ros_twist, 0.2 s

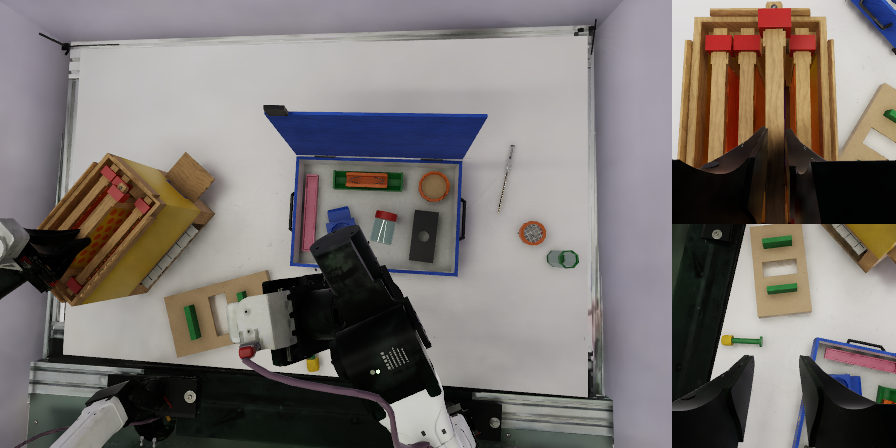R 230 -53 310, -19 82 -54, 98 20 -5, 38. L 326 309 262, 65 -54 -53, -64 -77 1, 14. Camera 327 -194 896, 5 13 -99, 4 -99 -13

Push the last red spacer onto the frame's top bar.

right_twist: {linear: {x: 0.000, y: 0.000, z: 0.000}, angular: {x: 0.00, y: 0.00, z: 0.00}}
right_gripper: {position: 0.038}
left_twist: {linear: {x: 0.001, y: -0.001, z: -0.025}, angular: {x: 0.00, y: 0.00, z: 0.00}}
left_gripper: {position: 0.000}
